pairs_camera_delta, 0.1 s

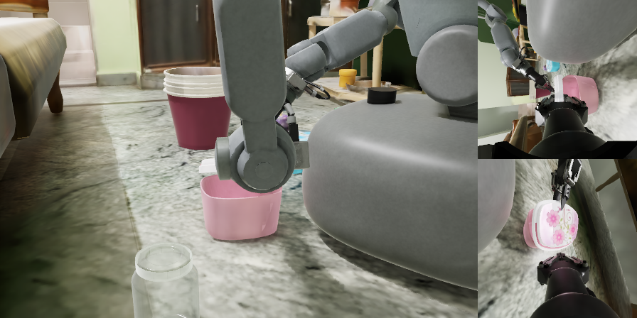R -14 7 1020, -59 81 -8, -79 -59 -19, 0. L 22 8 878, -2 4 100, 7 100 -3, 26. Camera 448, 0 -95 -32

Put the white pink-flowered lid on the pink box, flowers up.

R: position x=+2 y=+5 z=-4 rotation rx=+0.0 ry=-0.1 rz=+0.0 | L: position x=+0 y=+1 z=+3 rotation rx=+0.2 ry=+0.1 rz=+0.1 grip=-26
